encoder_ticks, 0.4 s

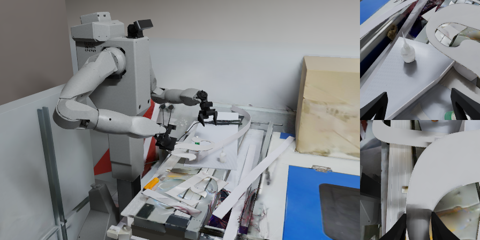R joints -22 -73 56 118 -30 -18 43, 371 -184 146, 1 68 -73, 100 -7 -5, 28. L joints -3 38 -13 -115 10 37 44, 505 143 187, 44 -68 -59, -85 -52 -3, 74. Camera 953 -1662 890, -32 88 -34, 94 34 0
1798,1215,2681,3392,1710,1844,2533,28,2017,2478,1905,740,2160,2470,2548,74

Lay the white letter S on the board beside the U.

1789,1269,2664,3403,1757,1797,2583,0,2150,2528,1806,802,2165,2444,2659,69
